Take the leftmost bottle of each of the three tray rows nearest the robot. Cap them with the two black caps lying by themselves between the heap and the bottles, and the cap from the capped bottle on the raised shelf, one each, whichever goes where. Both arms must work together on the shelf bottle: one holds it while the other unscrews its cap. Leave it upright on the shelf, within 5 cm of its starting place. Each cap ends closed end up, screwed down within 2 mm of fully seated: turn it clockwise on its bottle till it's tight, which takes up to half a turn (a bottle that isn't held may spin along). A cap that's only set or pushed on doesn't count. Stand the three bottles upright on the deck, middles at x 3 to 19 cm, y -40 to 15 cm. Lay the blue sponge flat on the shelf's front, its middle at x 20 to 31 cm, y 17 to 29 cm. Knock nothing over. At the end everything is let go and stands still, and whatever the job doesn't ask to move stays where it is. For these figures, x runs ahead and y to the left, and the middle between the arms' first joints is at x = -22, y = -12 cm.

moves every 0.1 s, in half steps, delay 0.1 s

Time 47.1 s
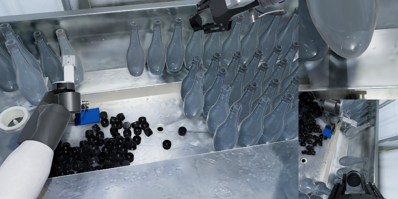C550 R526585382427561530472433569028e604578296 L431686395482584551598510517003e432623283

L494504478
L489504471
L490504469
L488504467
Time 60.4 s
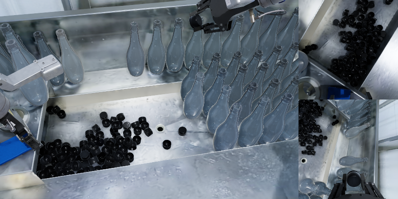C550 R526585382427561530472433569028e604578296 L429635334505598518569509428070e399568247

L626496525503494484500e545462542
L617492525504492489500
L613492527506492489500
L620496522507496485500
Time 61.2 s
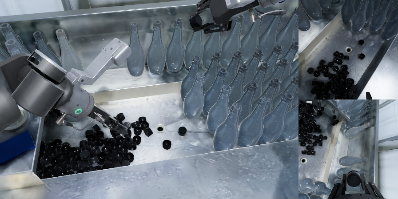C550 R526585382427561530472433569028e604578296 L480634344533588535574498433070e408566259

L621522477532510462500
L623522476532510462500
L621526475532512462500e491582537
L623526476532512462500e504594550
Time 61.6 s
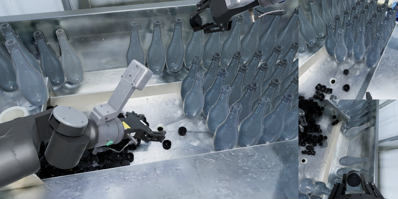C550 R526585382427561530472433569028e604578296 L505636343557562553569498428070e405575262

L623530476531512459500
L623534477530512461500
L602542490525510464500
L582546500523510468500e552606547
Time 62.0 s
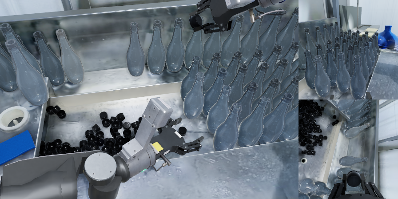C550 R526585382427561530472433569028e604578296 L530638340575527560563500422070e410593273

L549540508516506479500e538584526
L527534509509502487500
L511514506503500495500
L504510501
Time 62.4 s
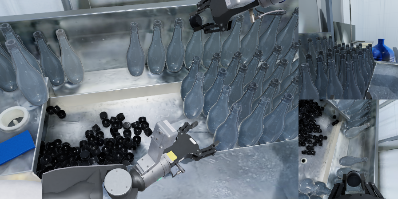C550 R526585382427561530472433569028e604578296 L539644342580509559560500420070e417607279

hold
hold
L515506509500500500483
L529512518500500500483
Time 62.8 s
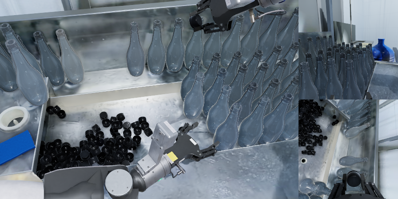C550 R526585382427561530472433569028e604578296 L539644342580509560560500420067e419608279

L558520534500500500489
L579526546
L580522547
L573518545e570540518
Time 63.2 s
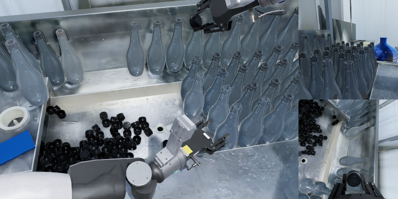C550 R526585382427561530472433569028e604578296 L551649350580509560560500420054e429612285

L558510538e555536511
L543506531
L529502520
L518502512
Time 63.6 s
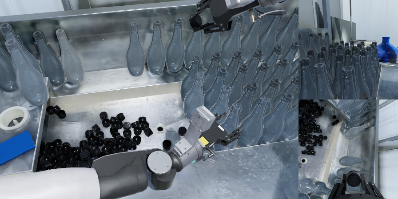C550 R526585382427561530472433569028e604578296 L562651357580509560560500420054e440617287

L509502504
hold
hold
hold
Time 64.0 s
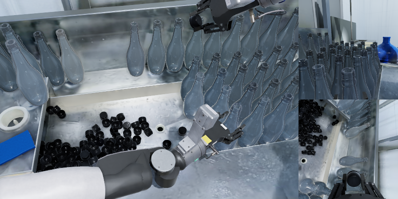C550 R526585382427561530472433569028e604578296 L563651358580509560560500420054e442618288

L500500500500502500460
L500500500500502500460
L498500502500500500460
L498500502500500500464
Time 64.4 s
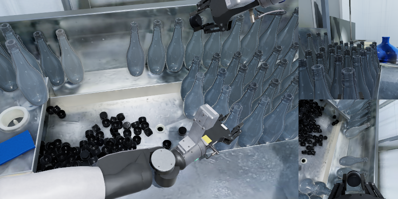C550 R526585382427561530472433569028e604578296 L564651358580509559559500419038e442618288

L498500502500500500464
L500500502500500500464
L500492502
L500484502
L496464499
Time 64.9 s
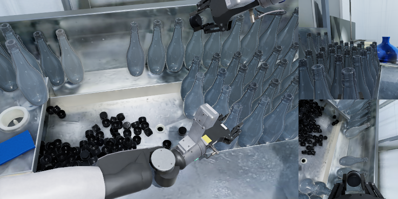C550 R526585382427561530472433569028e604578295 L563651358580509559559500419037e442617288

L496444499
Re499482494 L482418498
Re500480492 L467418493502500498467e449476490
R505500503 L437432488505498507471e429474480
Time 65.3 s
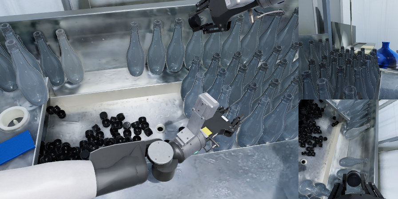C550 R526585381427561529472433569028e604577295 L561639358580508559559500420029e437612287

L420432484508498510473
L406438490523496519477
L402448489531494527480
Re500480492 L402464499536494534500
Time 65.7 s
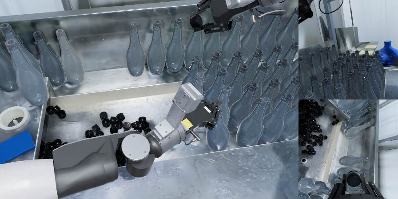C550 R527585382427562530472433569028e604576294 L544626355578510562561515422001e422604282

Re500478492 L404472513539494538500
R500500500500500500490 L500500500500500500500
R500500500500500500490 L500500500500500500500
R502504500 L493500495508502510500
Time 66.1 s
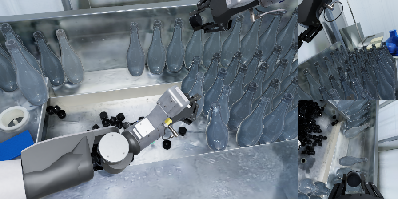C550 R526584382427561530472433568028e604574294 L533623356575511566559534427000e414597277

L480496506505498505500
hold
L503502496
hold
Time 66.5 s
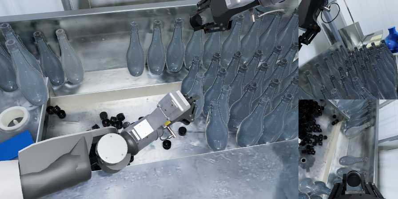C550 R527585382427562530471433569028e604574294 L531622357574511566558538428000e414596277

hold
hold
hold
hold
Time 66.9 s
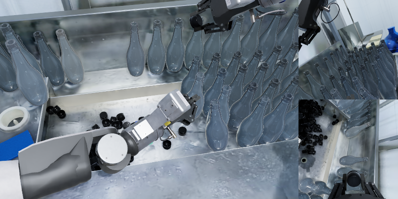C550 R527585382427562530472433569028e604573293 L532622356574511566558538428000e414596277

L500500500500500500540
L500500500500500500540
L500500500500500500540
L500500500500500500537
